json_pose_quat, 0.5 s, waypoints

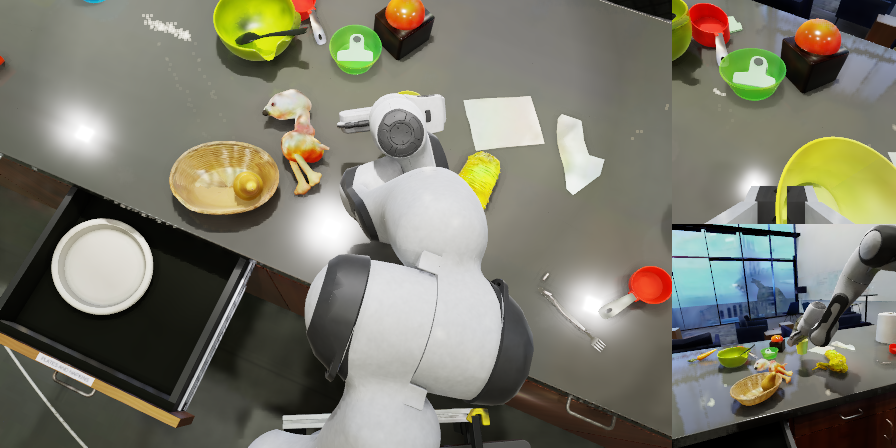R 665 -172 131, 61 -10 -79, 1 -99 13, 6. Camera 146 -22 1004, 31 -2 -95, -8 -100 0
{"arm": {"position": [0.665, -0.172, 0.131], "rotation": [0.060, 0.945, 0.023, 0.320], "gripper": 0.006}}

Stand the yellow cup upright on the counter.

{"arm": {"position": [0.666, -0.171, 0.131], "rotation": [0.056, 0.945, 0.020, 0.322], "gripper": 0.000}}
